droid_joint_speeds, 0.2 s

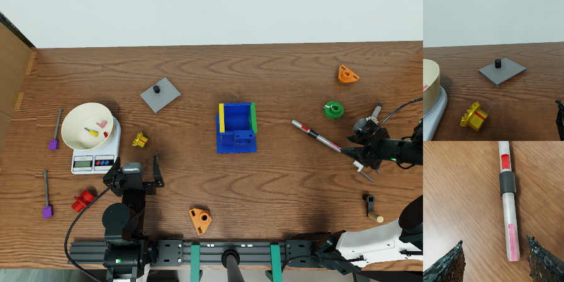R joints -38 104 66 -56 -42 -93, 304 -349 97, 38 55 -74, 80 -60 -3, 46. L joints 1 1 1 -8 -3 4, 241 263 169, 98 8 -15, 7 -99 -9, 92. Camera 68 33 799, 34 4 -94, 0 -100 -4

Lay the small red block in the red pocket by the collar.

[-0.25, 0.38, 0.12, -0.02, -0.18, -0.23, 0.51, 0.00, 0.00, 0.00, 0.00, 0.00, 0.00, 0.01]
